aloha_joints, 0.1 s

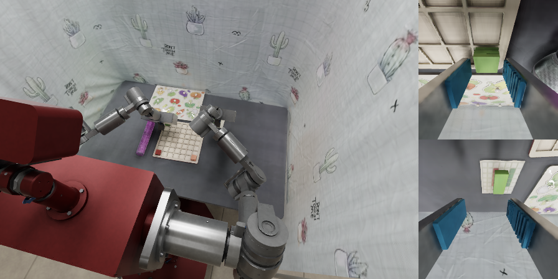R joints 148 -93 34 72 17 -88 54, 558 -186 117, 58 -1 -82, 0 100 -1, 49. L joints 20 102 142 43 -25 -82 -46, 526 84 27, 46 3 -89, -5 100 0, 38. Camera -36 -268 910, 49 11 -86, 22 -97 0
[0.350, 1.782, 2.471, 0.747, -0.438, -1.429, -0.803, 0.51, 2.587, -1.629, 0.590, 1.254, 0.297, -1.537, 0.937, 0.66]

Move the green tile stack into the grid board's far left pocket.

[0.331, 1.771, 2.453, 0.798, -0.445, -1.482, -0.804, 0.51, 2.587, -1.629, 0.590, 1.254, 0.297, -1.537, 0.937, 0.66]
